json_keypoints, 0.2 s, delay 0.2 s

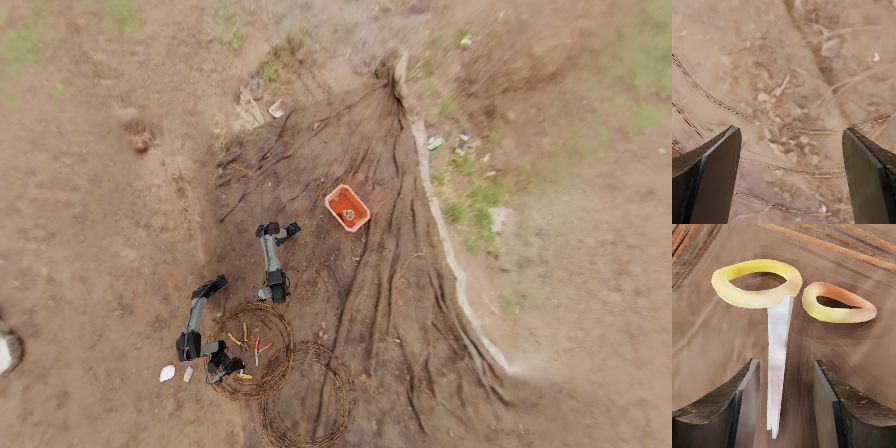R 548 -473 28, 94 -3 -33, -20 -86 -47, 31. L 323 112 295, 18 -54 -82, -97 5 -25, 60. Camera 384 466 1497, -16 12 -98, 61 79 0
{"right": {"points": [434.7, -469.0, 67.6, 552.8, -451.0, 39.5, 542.8, -494.8, 15.6]}, "left": {"points": [301.0, 176.3, 393.9, 284.5, 113.9, 285.2, 361.6, 109.9, 304.9]}}

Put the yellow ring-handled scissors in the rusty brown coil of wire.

{"right": {"points": [433.7, -461.6, 58.7, 548.2, -459.0, 21.4, 543.8, -476.1, 12.1]}, "left": {"points": [300.8, 176.3, 393.9, 284.0, 114.0, 285.0, 361.6, 110.0, 304.9]}}
